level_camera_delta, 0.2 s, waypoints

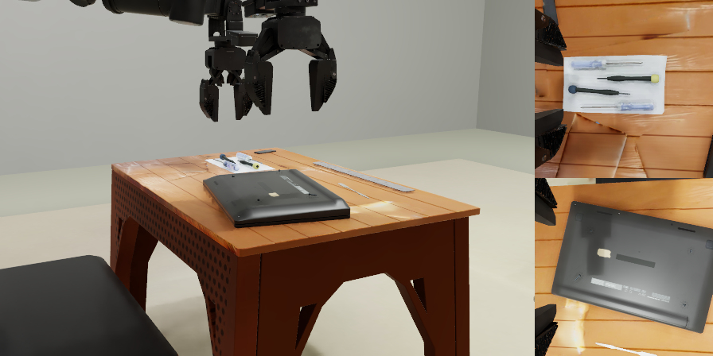R 39 126 1009, 1 100 0, 88 -1 48, 82. L -96 177 1438, 0 100 1, -88 1 -48, 50. Camera 284, 0 22 98, 100 1 0

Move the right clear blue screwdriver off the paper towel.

R500499500500500500500 L520535510499501501475
